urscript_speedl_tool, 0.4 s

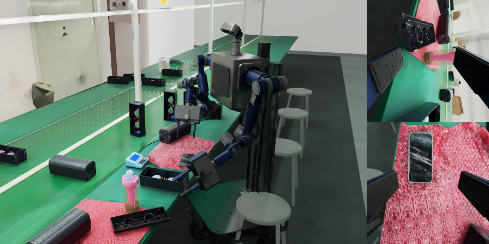R 14 759 1851, -9 91 -41, -98 0 22, 86. L -17 772 1306, -83 38 -41, -43 -90 4, 70. Camera 884, 0 34 94, 100 0 0

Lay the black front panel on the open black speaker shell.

speedl(in_tool([0.000, 0.000, 0.000, 0.00, 0.00, 0.00]), a=5) # right
rq_move(0) # right
speedl(in_tool([0.076, -0.096, 0.110, -0.21, 0.62, -0.65]), a=5) # left
rq_move(50) # left
